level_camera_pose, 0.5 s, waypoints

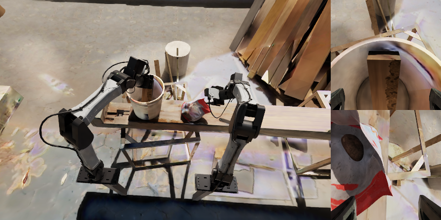R 257 799 603, -60 72 35, 0 -44 90, 63. L -109 657 612, 19 69 69, 97 -3 -23, 84. Camera 925, 1 84 54, 100 -1 0
R564700401440572535500456590063 L473664403519569569597497477084

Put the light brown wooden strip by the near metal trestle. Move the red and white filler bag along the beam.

R562699400436570532500458591062 L473665404518569570597497477082
